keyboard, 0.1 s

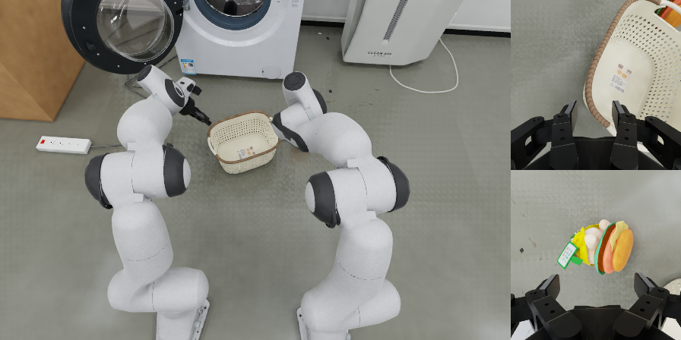R 209 950 802, 24 91 33, -51 41 -76, 85. L -198 965 792, 46 88 13, 71 -28 -64, 40. Camera 1175, 1 87 50, 100 -1 0

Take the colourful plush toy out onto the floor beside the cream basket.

R> f1
